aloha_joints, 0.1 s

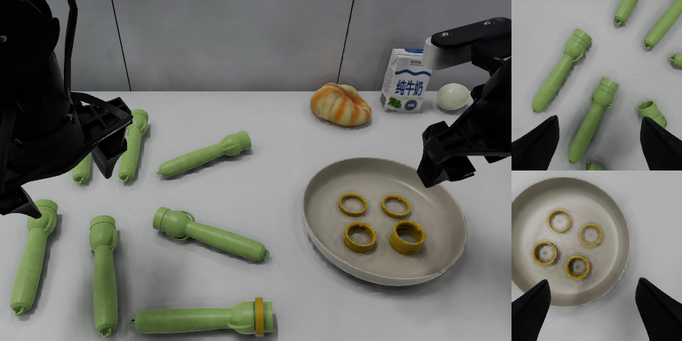R joints 19 87 -55 -7 42 -1, 325 -227 150, 36 5 -93, 36 -93 9, 73. L joints -38 92 -60 25 56 -93, 294 172 142, 30 17 -94, 66 -75 8, 66. Camera 10 -10 429, 73 -1 -68, 0 -100 1
[-0.661, 1.608, -1.049, 0.429, 0.976, -1.615, 0.66, 0.323, 1.520, -0.956, -0.115, 0.738, -0.012, 0.73]

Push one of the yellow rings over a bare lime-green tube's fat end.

[-0.670, 1.736, -1.200, 0.322, 1.044, -1.681, 0.59, 0.359, 1.684, -1.123, -0.090, 0.855, -0.048, 0.66]
